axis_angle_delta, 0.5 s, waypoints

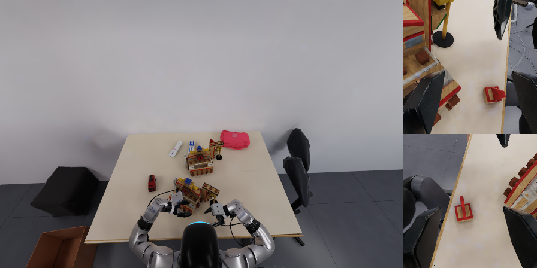R 189 -40 127, -22 84 -50, 97 26 0, 57. L 234 57 138, 10 -87 -48, -92 -26 29, 63. Camera -61 -8 1004, 70 1 -72, 2 -100 1

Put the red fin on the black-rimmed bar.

right position: -0.9 2.2 -9.3; rotation: 0.01 0.03 1.00 9.7; gripper: 5.8
left position: 0.0 0.0 0.0; rotation: -0.28 0.78 -0.56 0.1; gripper: 6.4
